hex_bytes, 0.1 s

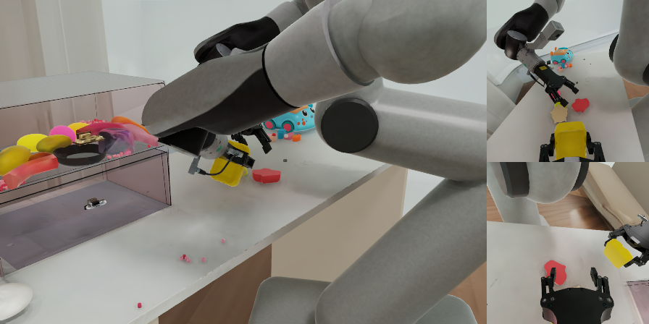R 24 293 959, 36 60 -72, -71 -33 -62, 69. L -25 280 835, 21 47 86, 91 24 -35, 58. Camera 380, 0 33 94, 100 0 0

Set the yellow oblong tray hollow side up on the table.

7F47CD8278717B477A0007B08227FC7957758485AD
